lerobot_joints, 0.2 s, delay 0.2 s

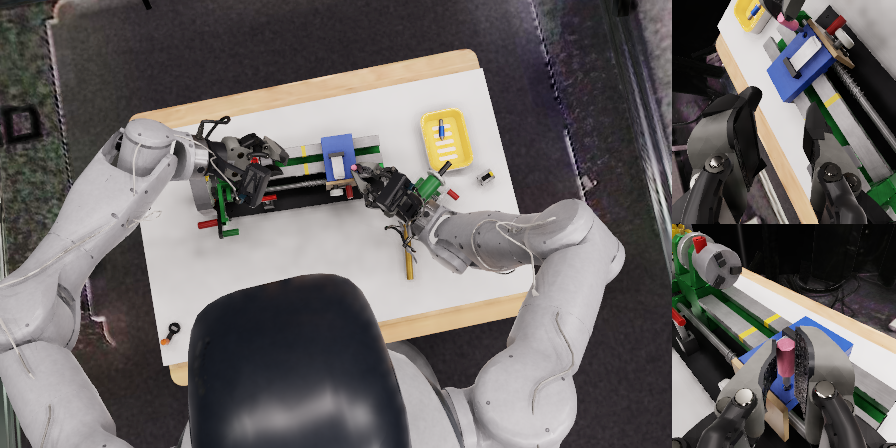R joints -21 -50 -48 -76 -6 9 -68, 430 -149 134, 74 67 -1, 67 -74 2, 11. L joints 18 -63 -3 -63 106 -30 46, 453 -7 213, -9 -84 -53, -63 46 -62, 24. Camera 155 -49 1361, 14 -3 -99, -20 -98 0
{"right_j1.pos": -20.7, "right_j2.pos": -50.0, "right_j3.pos": -48.4, "right_j4.pos": -75.6, "right_j5.pos": -5.6, "right_j6.pos": 9.1, "right_j7.pos": -67.7, "right_grip.pos": 9, "left_j1.pos": 18.1, "left_j2.pos": -62.8, "left_j3.pos": -2.7, "left_j4.pos": -62.8, "left_j5.pos": 105.6, "left_j6.pos": -30.1, "left_j7.pos": 45.7, "left_grip.pos": 20}

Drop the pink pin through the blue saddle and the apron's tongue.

{"right_j1.pos": -21.5, "right_j2.pos": -49.6, "right_j3.pos": -46.9, "right_j4.pos": -75.4, "right_j5.pos": -6.2, "right_j6.pos": 8.9, "right_j7.pos": -67.1, "right_grip.pos": 0, "left_j1.pos": 18.1, "left_j2.pos": -62.8, "left_j3.pos": -2.7, "left_j4.pos": -62.8, "left_j5.pos": 105.6, "left_j6.pos": -30.1, "left_j7.pos": 45.7, "left_grip.pos": 20}
